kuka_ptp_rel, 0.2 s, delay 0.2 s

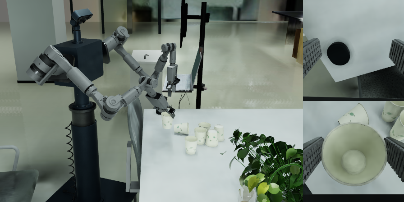R joints -37 86 50 -88 50 68 0, 461 88 167, 24 60 -77, 93 -37 0, 71. L joints 42 92 -98 -107 -23 150 -28, 379 429 170, -1 0 -100, -3 -100 0, 81. Camera 980 -1613 899, -32 88 -34, 94 34 0

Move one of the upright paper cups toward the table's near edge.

R: PTP_REL {A1 -7.17, A2 0.32, A3 2.30, A4 -3.25, A5 -2.54, A6 -1.17, A7 -4.52}
